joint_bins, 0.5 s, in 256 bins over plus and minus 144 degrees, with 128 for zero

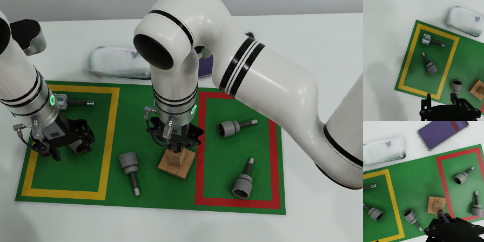R joints 78 115 -112 -48 53 93 71, 362 -17 105, 0 1 -100, -34 -94 -1, 10. L joints -58 -90 118 70 -69 -92 -55, 363 159 122, -2 -7 -100, 20 -98 6, 48. Camera 100 -4 763, 42 -4 -91, -9 -100 0

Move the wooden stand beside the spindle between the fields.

130 125 130 125 130 133 129 0 128 128 128 128 128 128 128 193
